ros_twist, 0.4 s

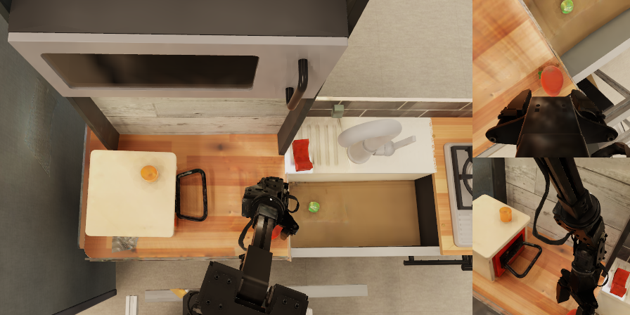R 195 -107 196, -27 -14 -95, -51 -82 26, 50. Camera 151 0 997, 21 -5 -98, 0 -100 5

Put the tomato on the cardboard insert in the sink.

twist: {linear: {x: -0.007, y: -0.005, z: -0.027}, angular: {x: -0.01, y: -0.02, z: -0.01}}
gripper: {position: 0.051}
